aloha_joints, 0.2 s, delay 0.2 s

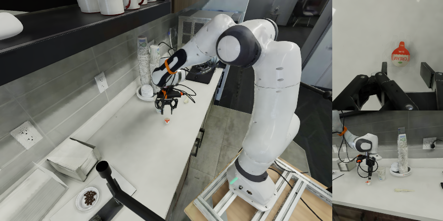R joints 0 21 1 -119 10 128 30, 529 38 77, -21 14 -97, 57 82 -1, 49. Camera -32 501 758, 57 -47 -67, -63 -78 0
[-0.002, 0.358, 0.017, -2.085, 0.177, 2.241, 0.527, 0.59]

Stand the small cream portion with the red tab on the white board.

[0.002, 0.379, 0.023, -2.105, 0.180, 2.281, 0.522, 0.59]
